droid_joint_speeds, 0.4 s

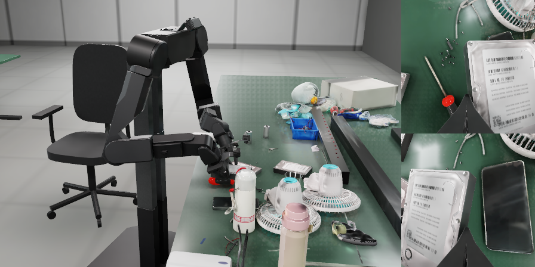R joints 12 18 19 -111 -31 -9 62, 402 -129 99, 40 39 -83, 25 -92 -31, 0. L joints 8 -13 -65 107 35 62 -43, 397 -17 90, 49 -30 -82, -6 -95 31, 0. Torso joints 12. Base. Camera 878 -1579 828, -35 87 -34, 93 37 0

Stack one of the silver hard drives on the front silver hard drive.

[0.00, 0.00, 0.00, 0.00, 0.00, 0.00, 0.00, 1.00, 0.00, 0.00, 0.00, 0.00, 0.00, 0.00, 0.00, 1.00, 0.000, 0.013, 0.047, -0.034]
